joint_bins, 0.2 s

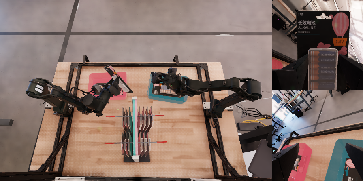R joints -13 80 43 6 37 57, 192 -116 185, 75 52 -41, 25 -79 -56, 79. L joints -7 91 31 75 -71 -34, 119 126 245, 90 -43 9, -34 -56 75, 50. Camera -312 -7 1026, 42 2 -91, 1 -100 -1

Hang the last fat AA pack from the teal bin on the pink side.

124 124 128 119 118 116 255 121 119 119 126 132 135 28
